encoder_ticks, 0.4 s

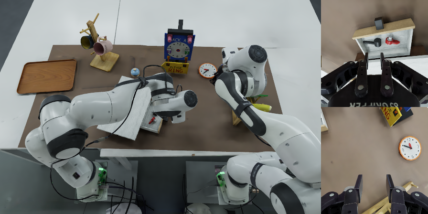R joints 7 -39 9 -142 12 126 -47, 418 -262 302, 34 18 -92, 81 -55 19, 39. L joints -48 5 -24 -116 28 109 43, 317 -3 139, 29 33 -90, -84 53 -8, 28. Camera -168 -4 1145, 44 1 -90, 2 -100 0
2123,1605,2150,433,2188,3482,1518,39,1503,2106,1779,723,2363,3288,2541,28

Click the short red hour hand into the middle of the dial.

2315,1569,1988,345,2273,3635,1091,48,1530,1892,1850,442,2113,3576,2789,28
